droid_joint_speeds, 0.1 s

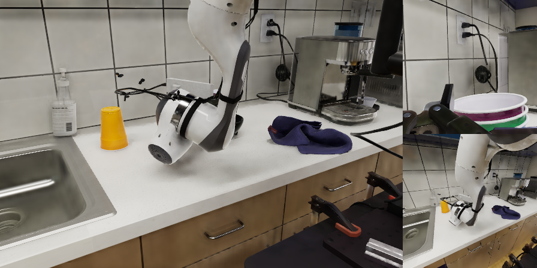R joints 30 56 -6 -100 -96 81 -26, 658 -2 172, 46 -84 29, -88 -48 0, 87. Camera -131 572 385, 79 -50 -35, -54 -84 0

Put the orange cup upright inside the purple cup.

[0.08, -0.06, 0.04, -0.05, 0.07, -0.07, -0.02, 0.00]
